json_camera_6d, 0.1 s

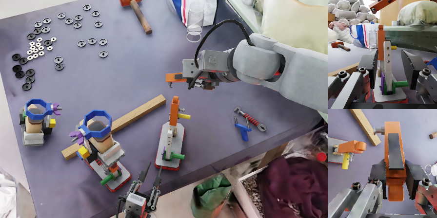R 72 -92 969, -40 3 91, 4 -100 6, 23. L -26 166 953, 36 -86 36, 93 31 -19, 33. Camera 1030, 0 -55 -84
{"right": {"position": [0.072, -0.092, 0.969], "rotation": [-0.915, -0.057, -0.400, 0.038, -0.998, 0.055], "gripper": 0.023}, "left": {"position": [-0.026, 0.166, 0.953], "rotation": [-0.054, -0.408, -0.911, 0.930, 0.312, -0.195], "gripper": 0.033}}

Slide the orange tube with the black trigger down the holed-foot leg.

{"right": {"position": [0.062, -0.087, 0.952], "rotation": [-0.917, 0.103, -0.386, -0.128, -0.991, 0.040], "gripper": 0.010}, "left": {"position": [-0.026, 0.165, 0.953], "rotation": [-0.054, -0.408, -0.911, 0.930, 0.313, -0.195], "gripper": 0.033}}
